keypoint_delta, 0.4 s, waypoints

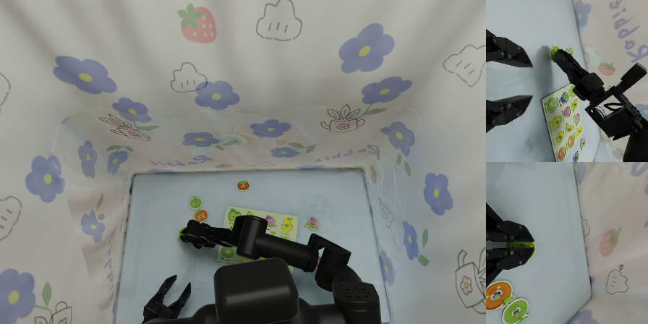R -243 1228 257, -74 65 16, 20 0 98, 11. L -233 1184 80, 38 50 78, 90 0 -44, 51. Camera 1291, -2 91 41, 100 2 0

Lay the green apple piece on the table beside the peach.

R589495465525499585536499557 L500500500504500498496500502
